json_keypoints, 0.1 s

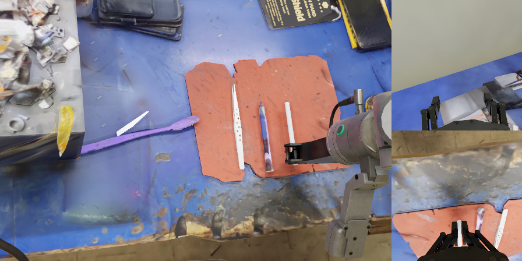R 329 -137 29, 14 1 -99, -2 100 1, 6. L 460 334 317, 93 -24 -27, -25 -97 0, 72. Camera 145 215 720, 30 -26 -92, -7 -96 26
{"right": {"points": [311.3, -138.3, 148.0, 328.8, -150.6, 29.2, 328.4, -124.3, 29.3]}, "left": {"points": [348.6, 363.3, 349.9, 448.7, 289.5, 317.2, 472.1, 378.9, 317.6]}}

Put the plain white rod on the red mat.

{"right": {"points": [309.1, -143.3, 133.7, 325.7, -154.9, 14.9, 325.5, -131.7, 14.8]}}
